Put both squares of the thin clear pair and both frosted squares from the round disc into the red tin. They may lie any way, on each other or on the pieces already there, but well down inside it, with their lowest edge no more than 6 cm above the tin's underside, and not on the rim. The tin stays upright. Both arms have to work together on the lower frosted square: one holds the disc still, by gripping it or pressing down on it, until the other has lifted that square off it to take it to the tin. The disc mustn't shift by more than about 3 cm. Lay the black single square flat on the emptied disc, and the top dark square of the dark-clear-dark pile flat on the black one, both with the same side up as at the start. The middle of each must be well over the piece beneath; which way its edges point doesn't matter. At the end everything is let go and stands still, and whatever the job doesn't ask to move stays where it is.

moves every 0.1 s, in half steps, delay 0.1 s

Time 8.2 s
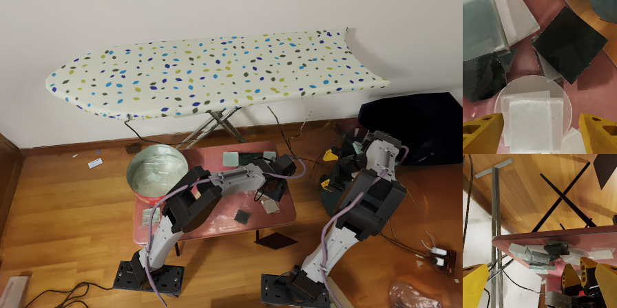C555 R586690364455585526477517404094 L537710356519593531586500449064

L493512496
L493512496
L493510496
L493510496
L493510496
L493510496
L493510496
L493510496
L495508497
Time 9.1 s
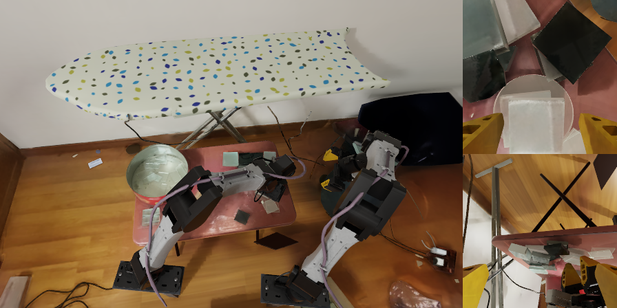C555 R586690364455585526477517404094 L537711356518593531586500449064

L496504498
hold
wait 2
L500500500500500500495
L500500500500500500495
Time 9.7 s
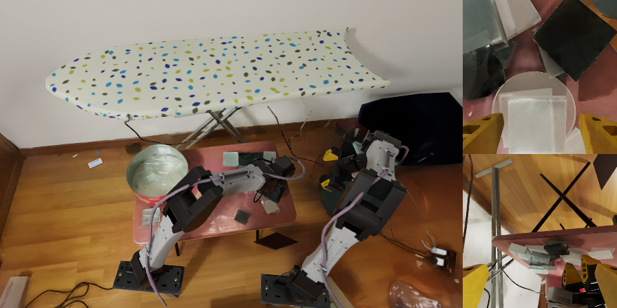C555 R586690364455585526477517404094 L536712355518594530586501449063

L500500500499500502494
L500500500500500500494
L500498500500500500494
L500498500500500500494
